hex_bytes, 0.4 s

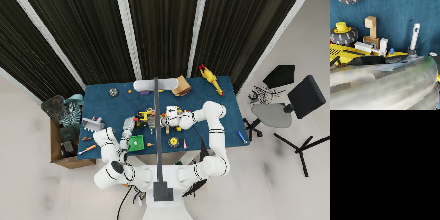R -51 1238 529, 24 93 27, -97 25 -3, 0, tips -3 96 109, -19 100 141, -18 82 83, -33 77 73, -53 77 67. L -178 1301 556, 72 63 31, -27 -16 95, 8, tips -6 99 128, 14 107 156, 19 77 104, 39 77 99, 54 76 80. Camera 1356, 0 89 45, 100 0 0

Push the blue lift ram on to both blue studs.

8DA6977877F880E7EEE387F97F881F7FD81D8118008008008008008008008008007FB7FD803800800800FFF800800800800800800800800800800800800800800800
